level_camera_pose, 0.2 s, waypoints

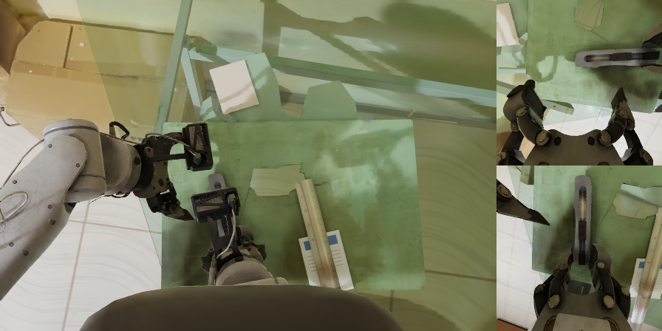R -31 1014 103, -16 88 45, 97 6 22, 30. L -106 1013 207, 52 85 8, 17 -2 -98, 120. Camera 1047, 0 97 22, 100 0 0
R492754276484588545597506522030 L474753302552585508517498402120

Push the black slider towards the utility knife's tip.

R491755275484588545597506524000 L478754301553585507517498401121
